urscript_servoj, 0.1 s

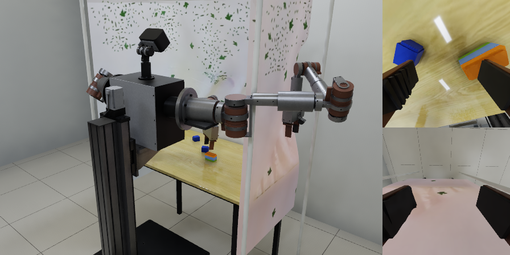R joints 4 13 22 -109 101 114 136, 348 -520 333, -2 -2 -100, -100 -2 2, 72. L joints -141 -104 149 -57 -38 99 -37, 476 41 74, -4 5 -100, -53 -85 -3, 72. Camera -1036 -1082 874, 72 60 -34, 64 -77 0
servoj([0.0626, 0.2260, 0.3757, -1.9005, 1.7595, 1.9840, 2.3682]) # right
rq_move(0) # right
servoj([-2.4629, -1.8230, 2.6038, -0.9949, -0.6608, 1.7212, -0.6526]) # left
rq_move(0) # left

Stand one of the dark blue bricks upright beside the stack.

rq_move(3) # right
servoj([-2.5074, -1.7793, 2.6261, -0.9271, -0.7212, 1.6916, -0.2804]) # left
